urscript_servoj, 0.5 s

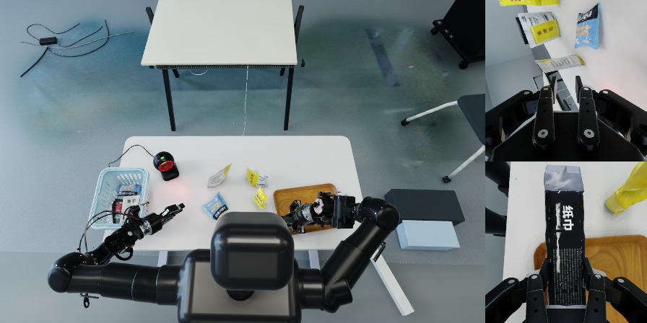R joints 88 -40 -43 93 51 -2 -21, 314 -204 77, 8 36 -93, 99 9 12, 46. L joints -13 67 -24 -95 46 -9 -29, 333 260 147, 64 -64 -43, -15 44 -88, 29. Camera -92 -5 1313, 49 1 -87, 3 -100 0
servoj([1.5376, -0.7064, -0.7477, 1.6311, 0.8895, -0.0314, -0.3692]) # right
rq_move(122) # right
servoj([-0.2297, 1.1641, -0.4234, -1.6579, 0.8021, -0.1585, -0.5038]) # left
rq_move(170) # left

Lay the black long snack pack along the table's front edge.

servoj([1.4749, -0.3343, -0.5353, 1.7409, 1.1882, -0.3988, -0.0598]) # right
rq_move(255) # right
rq_move(171) # left
